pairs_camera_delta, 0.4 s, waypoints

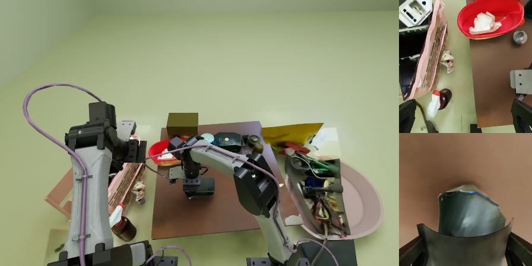R -29 213 803, 0 69 72, -1 -72 69, 67. L -232 71 638, 0 25 97, 100 2 0, 88. Camera 818, -1 -70 -72

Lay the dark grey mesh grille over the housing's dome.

R: position x=-1 y=+5 z=+8 rotation rx=+0.3 ry=-0.5 rz=+0.9 grip=-4 | L: position x=+1 y=+0 z=+1 rotation rx=-0.3 ry=+0.2 rz=-0.1 grip=+1
